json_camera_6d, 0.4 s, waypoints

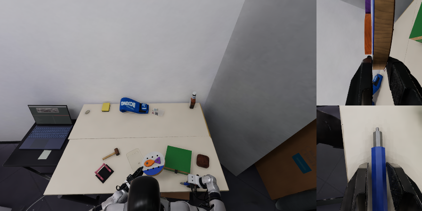R 197 522 897, -63 48 60, 13 -71 70, 22. L -93 371 788, 65 -61 45, 30 75 59, 16. Camera 1023, 0 -69 -73
{"right": {"position": [0.197, 0.522, 0.897], "rotation": [-0.763, -0.518, -0.386, 0.126, -0.705, 0.698], "gripper": 0.022}, "left": {"position": [-0.093, 0.371, 0.788], "rotation": [0.697, 0.250, -0.673, 0.301, 0.749, 0.590], "gripper": 0.016}}

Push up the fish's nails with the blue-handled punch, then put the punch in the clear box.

{"right": {"position": [0.196, 0.521, 0.898], "rotation": [-0.764, -0.511, -0.394, 0.119, -0.711, 0.693], "gripper": 0.000}, "left": {"position": [-0.093, 0.371, 0.788], "rotation": [0.697, 0.250, -0.672, 0.301, 0.749, 0.590], "gripper": 0.000}}
